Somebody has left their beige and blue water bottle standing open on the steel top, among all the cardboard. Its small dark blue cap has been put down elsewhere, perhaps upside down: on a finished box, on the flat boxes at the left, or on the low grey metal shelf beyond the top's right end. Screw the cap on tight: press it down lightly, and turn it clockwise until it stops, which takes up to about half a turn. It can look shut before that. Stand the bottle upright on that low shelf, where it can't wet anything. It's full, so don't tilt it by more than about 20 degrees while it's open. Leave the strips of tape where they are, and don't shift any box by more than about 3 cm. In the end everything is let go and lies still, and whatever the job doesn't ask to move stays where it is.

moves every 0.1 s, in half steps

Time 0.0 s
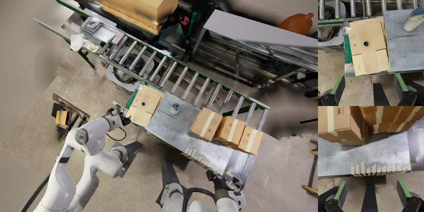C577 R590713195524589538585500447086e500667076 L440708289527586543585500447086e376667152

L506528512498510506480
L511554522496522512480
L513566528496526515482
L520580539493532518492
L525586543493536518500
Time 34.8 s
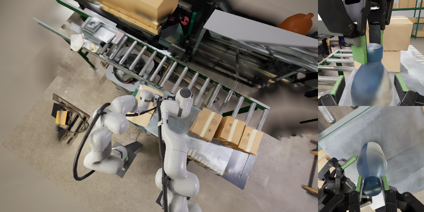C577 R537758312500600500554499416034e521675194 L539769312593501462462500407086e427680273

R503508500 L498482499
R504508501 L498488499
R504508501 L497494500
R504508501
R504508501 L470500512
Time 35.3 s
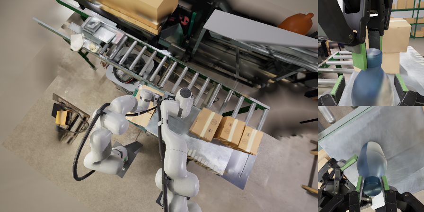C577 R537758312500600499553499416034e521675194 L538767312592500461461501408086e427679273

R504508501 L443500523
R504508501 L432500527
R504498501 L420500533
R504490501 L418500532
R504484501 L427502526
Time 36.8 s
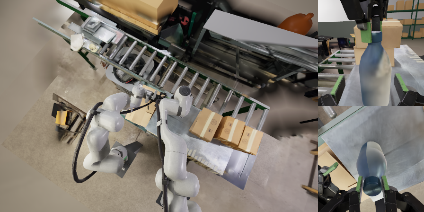C577 R533752311498600497554499416034e521675194 L521767319592499460460500408086e420679274

R537442509505494497490
R537450509507494495490
R535456508505494494490
R536460506505494494490
R536462506504494495490
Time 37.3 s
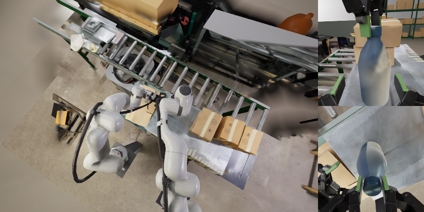C577 R533750311498600497554499416034e522675193 L521767319592500460460500408086e420679274

R536462506505494494490
R538462507505494494490
R533466506504494495490
R523476503503494497490
R510488500
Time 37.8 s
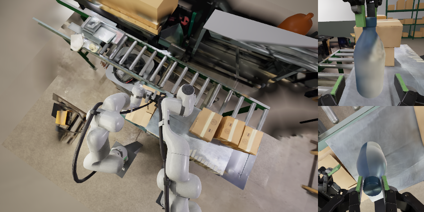C577 R538745312500600499554499416034e523674193 L521767319592500461461500408086e420679274

hold
R494506501
R494508501
R497506500
R503504500
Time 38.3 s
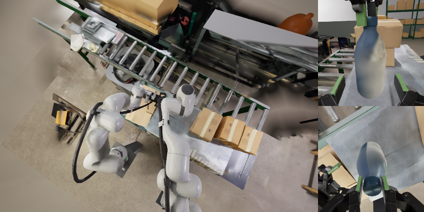C577 R537744312500600499556499417034e523674193 L521767319592500461461500408086e420679274

R504504501
R504504501
R503504500
R502504501
hold
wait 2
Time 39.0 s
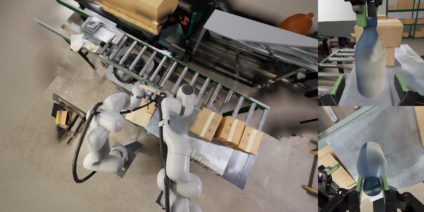C577 R537745312500600499556499417034e523674193 L521767319592500461461500408086e420679274

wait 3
R500498487
R500498474
R499498450
R498496426
R494492403
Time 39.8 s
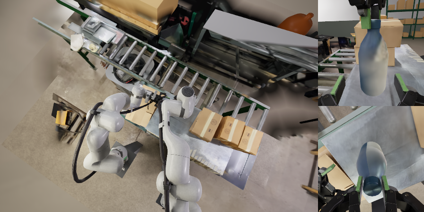C577 R538746308502600499556498417034e523670189 L521767319592500461461500408086e420679274

R492490386
R489490389
R489492383502500507490
R488494380502502507490
R487496376
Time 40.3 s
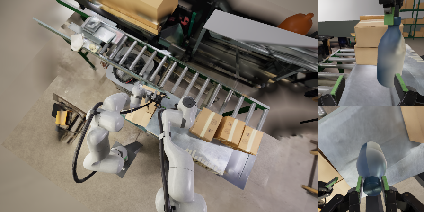C577 R539745292501600498556498417034e523657176 L521767319592500461461500408086e420679274

R486498399
R483496399
R483496397503504503490
R487496389
R484496408505504504490
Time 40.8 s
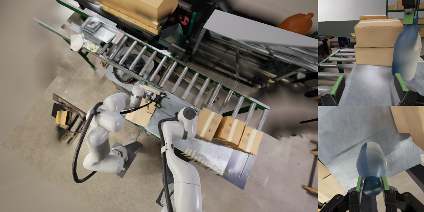C577 R539745276502600497557497418034e527648162 L521767319592500461461500408086e420679274

R487494405505504504490
R492494401505504504490
R496494394505504504490
R492494414506504505490
R501494413505504507490
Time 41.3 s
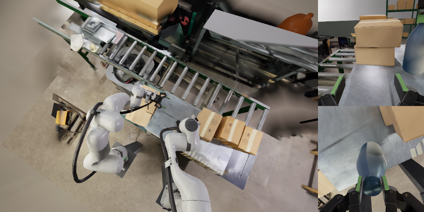C577 R541745261501600497557497418034e534642148 L521767319592500461461500408086e420679274

R511494414506504505490
R523494408505504504490
R517494424506504505490
R528494430506504505490
R540494435506504505490
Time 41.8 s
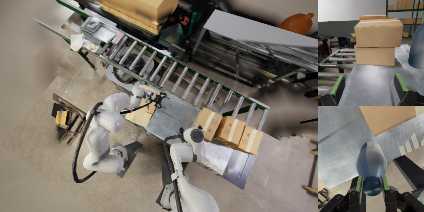C577 R547745247501600496557497418034e542640136 L521767319592500461461500408086e420679274

R552496432505504504490
R540496447505504504490
R543496450506502505490
R549496452506500505490
R561496449505498504490
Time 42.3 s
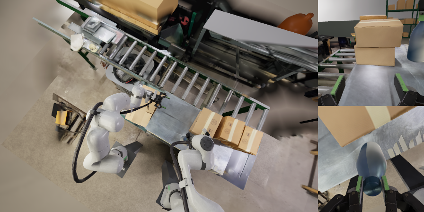C577 R558745239500600497554497416034e546640128 L521767319592500461461500408086e420679274

R548496459505498504490
R549496458505498504490
R552494457505496504490
R562496452
R547494461
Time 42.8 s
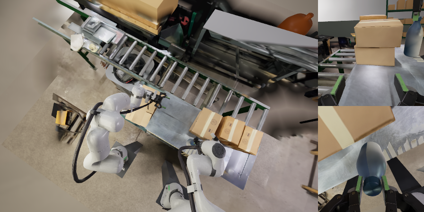C577 R573745231500600498555498416034e549641121 L521767319592500461461500408086e420679274

R549494458
R551494456
R561496449
R547496458
R549494458
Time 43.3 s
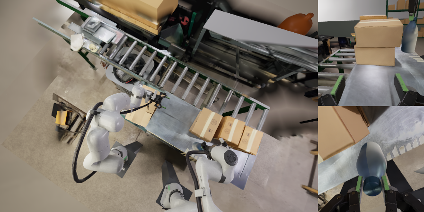C577 R586745223499600498555499416034e550642116 L521767319592500461461500408086e420679274

R551494459
R562494455
R547494464
R552494465
R556492465
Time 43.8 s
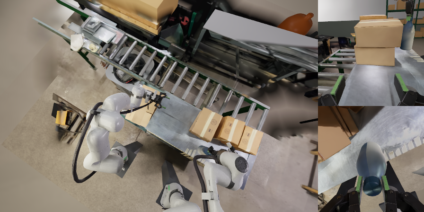C577 R598746216499600499555499416034e551643113 L521767319592500461461500408086e420679274

R567490464
R555488473
R560488474
R565490473
R575490471
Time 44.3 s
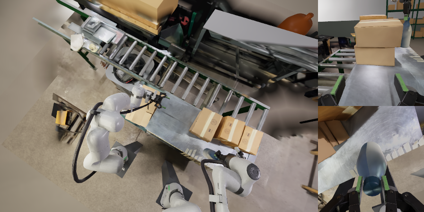C577 R610745209498600500555501416034e552643112 L521767319592500461461500408086e420679274

R562492478
R567492477
R572494478
R583494474
R565494483
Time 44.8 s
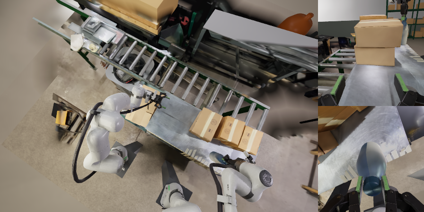C577 R624745202499600500555500417034e553643114 L521767319592500461461500408086e420679274

R567494484
R570494487
R579494484
R564494490
R569492491497500500490
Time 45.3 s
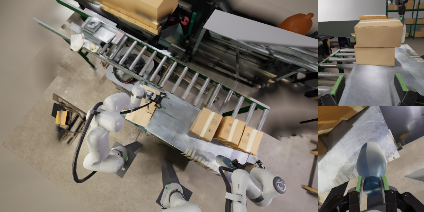C577 R637745196498600499555501417034e553642120 L521767319592500461461500408086e420679274

R573494495
R583494492
R569492497
R576492492495498496490
R580492490495498496490
